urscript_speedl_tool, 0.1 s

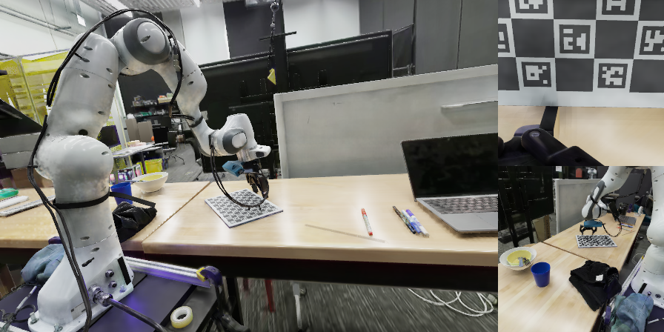R 5 368 990, 17 98 7, -42 1 91, 86. Camera 367, -3 23 97, 99 12 0

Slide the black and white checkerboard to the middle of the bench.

speedl(in_tool([0.053, 0.044, -0.013, -0.02, 0.03, -0.16]), a=5)
rq_move(7)
